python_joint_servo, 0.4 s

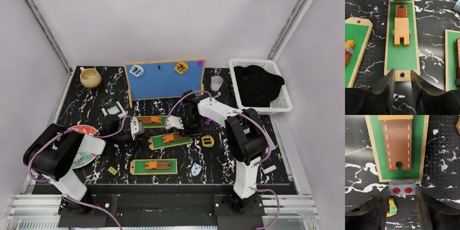R joints 27 113 78 -52 -14 -73, 318 -133 30, -6 24 -97, 98 19 -1, 37. L joints -20 99 28 37 54 27, 272 71 47, 18 -93 -32, -98 -20 1, 22. Camera -124 -21 889, 54 -2 -84, 0 -100 2
right.servo_j([0.474, 1.980, 1.360, -0.901, -0.245, -1.275])
right.gripper.move(0.037)
left.servo_j([-0.342, 1.722, 0.486, 0.654, 0.950, 0.474])
left.gripper.move(0.022)

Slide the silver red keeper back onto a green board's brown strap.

right.servo_j([0.498, 1.974, 1.338, -0.868, -0.248, -1.259])
right.gripper.move(0.026)
left.servo_j([-0.342, 1.874, 0.451, 0.853, 0.940, 0.467])
